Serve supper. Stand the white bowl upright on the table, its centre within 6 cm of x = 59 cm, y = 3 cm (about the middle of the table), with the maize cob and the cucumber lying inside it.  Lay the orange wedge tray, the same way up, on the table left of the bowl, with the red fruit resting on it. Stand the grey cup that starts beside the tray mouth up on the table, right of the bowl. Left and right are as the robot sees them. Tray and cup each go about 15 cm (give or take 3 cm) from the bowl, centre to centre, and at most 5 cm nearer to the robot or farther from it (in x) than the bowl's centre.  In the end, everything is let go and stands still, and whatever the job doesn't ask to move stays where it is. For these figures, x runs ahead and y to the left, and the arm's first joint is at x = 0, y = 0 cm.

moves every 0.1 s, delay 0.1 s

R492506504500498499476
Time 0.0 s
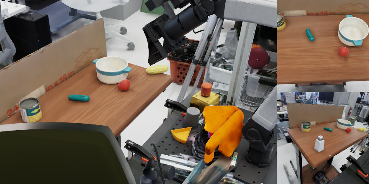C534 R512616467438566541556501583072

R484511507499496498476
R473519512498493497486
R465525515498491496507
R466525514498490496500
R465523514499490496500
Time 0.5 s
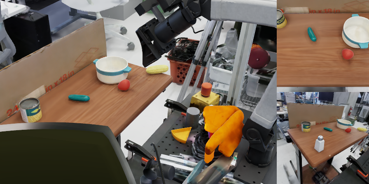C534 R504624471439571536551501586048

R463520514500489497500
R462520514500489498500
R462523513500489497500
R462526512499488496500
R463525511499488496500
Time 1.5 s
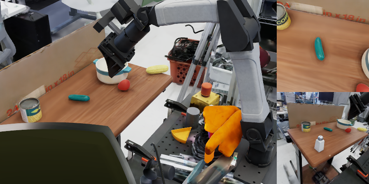C534 R477639484438575521531499595048

R477529503497490493500
R483528500497491493500
R492524496497493493500
R494522495497494493500
R495521495497494493500
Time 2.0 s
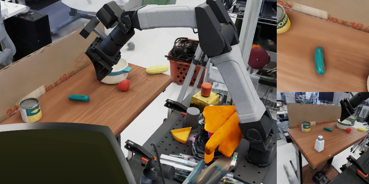C534 R467645488439577517523497597048

R493521496497495494500
R495523495496495494500
R497524494496496493500
R497523494496496494500
R497522494496496494500
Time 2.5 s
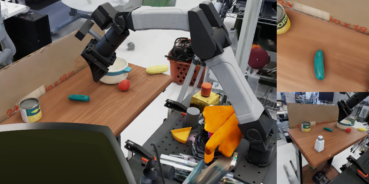C534 R463647490439578514519497598048

R497521494496496494500
R499519494497496494500
R502518492497497495500
R504518491497497495500
R503517491497497495500
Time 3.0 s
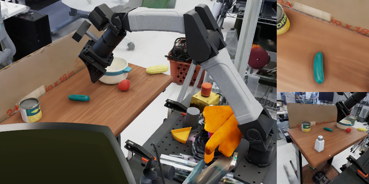C534 R462648490440579513517497598048

R504517491496498495500
R504518491496498495500
R503516492497498495500
R503514495497499496500
R502508497
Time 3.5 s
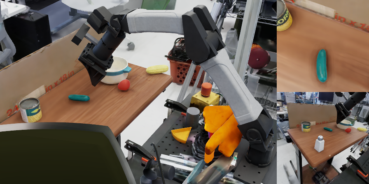C534 R462651489442581511516498599048

hold
R499497502
R498495503
R498495503
R498496503
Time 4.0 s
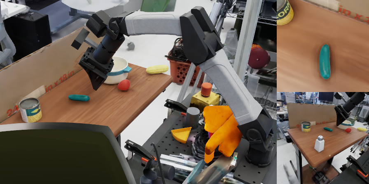C534 R463653488444582509515500599048

R499497502
R500498502
R500499501
R500498501
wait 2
R491504502501500502500
R483508504
R469512507501499505500
R459516508501499507500
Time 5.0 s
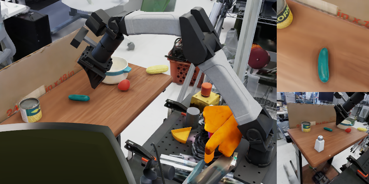C534 R461653489442581510515499599048

R463516504500499506500
R468520499500499503500
R473520498
R478519497
R488522496
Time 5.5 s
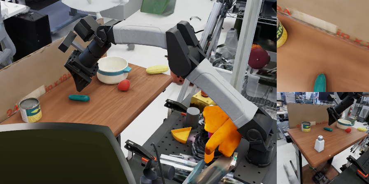C534 R446659492436576511513497599048

R497524496498501497500
R501523497498501497500
R500522498498501497500
R500523498499501497500
R500524498499501497500
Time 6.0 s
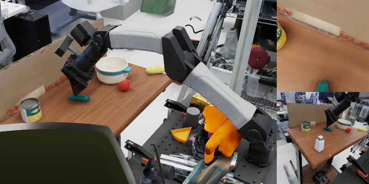C534 R445662492437577510513498599048

R499522498
R499521498
R500522498
R501521497499501497500
R501518497499501497500
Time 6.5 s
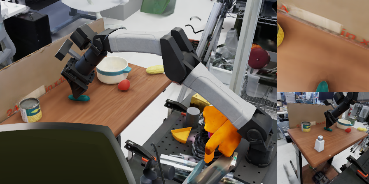C534 R445665492437577510513498599048

R501516497
R500514497
R500513498
R500513497
R500511498
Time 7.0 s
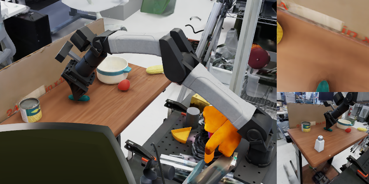C534 R445667492438578509513499599048

R500506499
hold
hold
hold
hold
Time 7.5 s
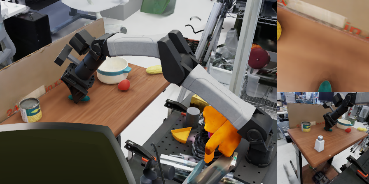C534 R445670491439578510514499599048

hold
hold
R502500500500501500461
R502500501500501500461
R501498501500501500475
R501496504501501500489
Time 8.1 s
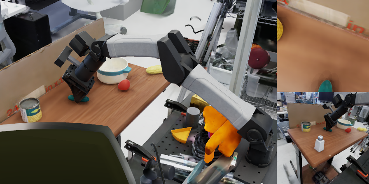C534 R444671490439578508514500599020

R502484505501501501490
R503472505502501502490
R507451509503501504490
R510430513504502506490
R520419528507505509490
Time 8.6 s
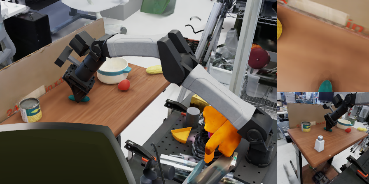C534 R445670490440579508514500599020

R515425527507505510490
R523430536509506511490
R523452539509506509490
R526471539508506505490
R524479541509506504490
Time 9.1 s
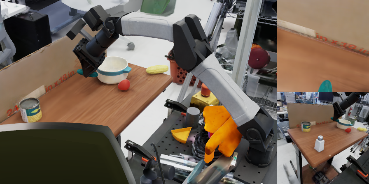C534 R454651502434573520523495597020

R516480530508504504490
R516475529508504503490
R516468532509504503490
R518464538510505503490
R513464531509504504490
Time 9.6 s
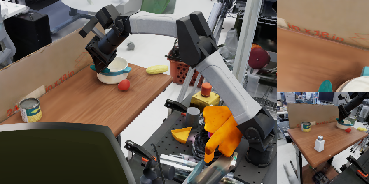C534 R462653515438573528531490594020

R517472534509505501490
R521483534507506498490
R522487538507507497490
R517494528504505497490
R515519521501505494490
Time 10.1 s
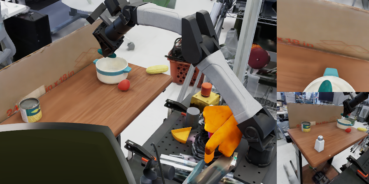C534 R468644529439568542540481589020

R512538513498504491490
R508545511498503491490
R505537508498502492490
R504527506499501495490
R502515506
